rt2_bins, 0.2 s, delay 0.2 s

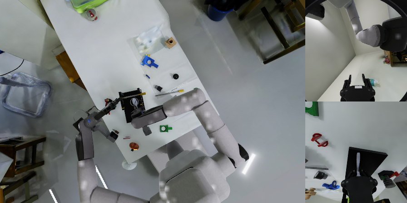R 425 44 31, 26 -4 -96, 17 99 0, 8. L 485 81 422, 1 -92 40, 28 -38 -88, 45. Camera 352 -34 1318, 5 -2 -100, -55 -84 -1

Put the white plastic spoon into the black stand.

0 128 128 128 128 128 128 180 128 128 128 128 128 128 89
